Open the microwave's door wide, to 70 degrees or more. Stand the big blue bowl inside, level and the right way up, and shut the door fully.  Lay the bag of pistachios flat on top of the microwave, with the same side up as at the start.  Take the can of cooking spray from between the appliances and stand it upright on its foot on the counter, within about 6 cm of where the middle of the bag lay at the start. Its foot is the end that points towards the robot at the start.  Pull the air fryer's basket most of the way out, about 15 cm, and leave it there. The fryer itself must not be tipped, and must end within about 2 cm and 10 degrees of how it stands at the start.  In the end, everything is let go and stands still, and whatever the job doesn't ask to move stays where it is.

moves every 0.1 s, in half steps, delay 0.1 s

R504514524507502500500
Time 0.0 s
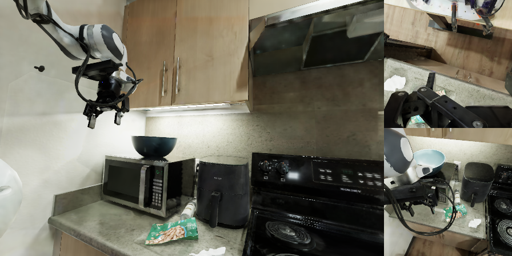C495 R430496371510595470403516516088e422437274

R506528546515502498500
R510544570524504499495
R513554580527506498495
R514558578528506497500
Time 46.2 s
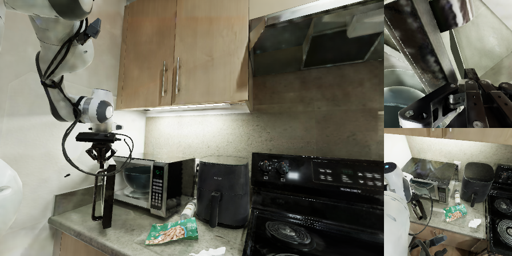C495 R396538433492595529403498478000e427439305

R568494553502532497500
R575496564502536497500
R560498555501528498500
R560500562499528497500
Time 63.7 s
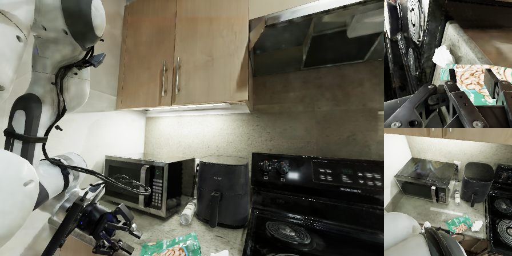C495 R465577366590544499456590496041e427442315

R471588512498504480500
R473578509500504481500
R474574507498504485500
R475564506496502491500
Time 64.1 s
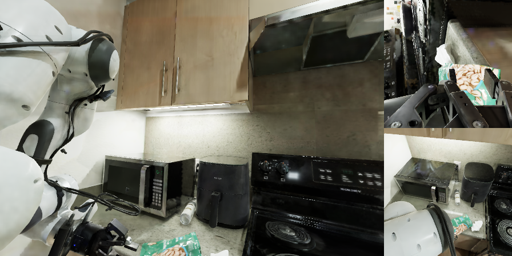C495 R463586367596528500472596500041e426454335

R479560503494502494505
R480554502494502494505
R481552500494502494500
R481554497494502494500
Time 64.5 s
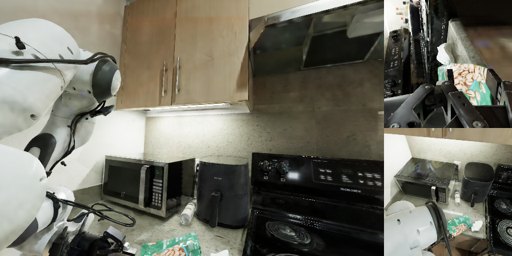C495 R463590367598522500478597502046e424461342

R479556496494504494500
R480554494493504496500
R482548495494504498500
R482542495493504503500
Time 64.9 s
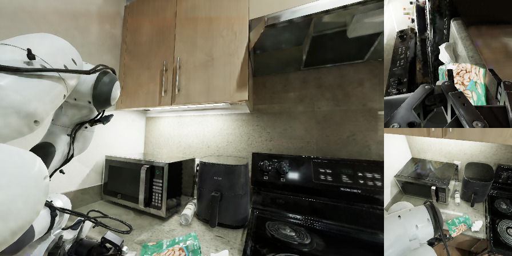C495 R462593367599516500484599503046e422467347

R482538495492504505500
R483534494491504506500
R483532494491502506500
R484530492491502506500
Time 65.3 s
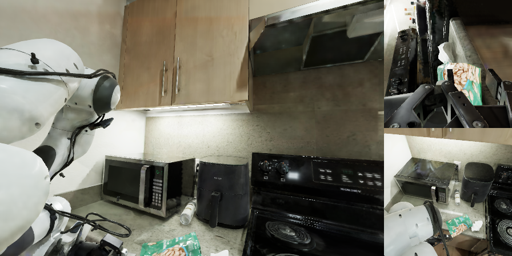C495 R462594368599515500485599503046e422469349

R485524493492502505500
R490518494494504506500
R492508495495504504500
R496502495
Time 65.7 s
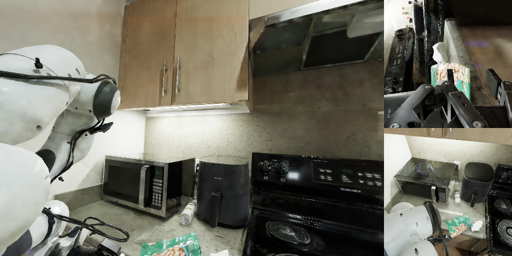C495 R460598367599516500484599501046e421471351

R498498496
R500496496
R502496497
R501496498
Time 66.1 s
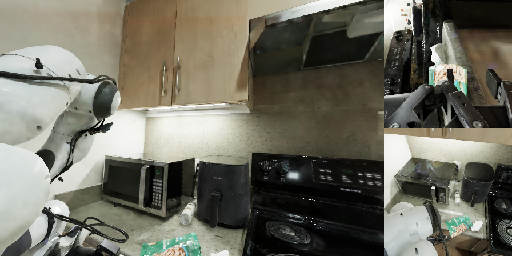C495 R460598367599517498483599500046e421472351

R503496499
R503496499
R503496499
R503496499
R503496499
R517498504
R532500509
R546502513
R555506518
R559508523
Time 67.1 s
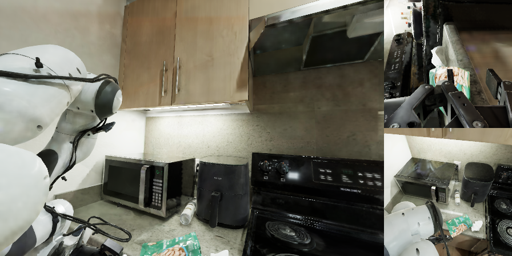C495 R463598367598517496483599500046e423471351

R558508525500494500500
R542506520500494500500
R525504516500492500500
R513504513500492500460
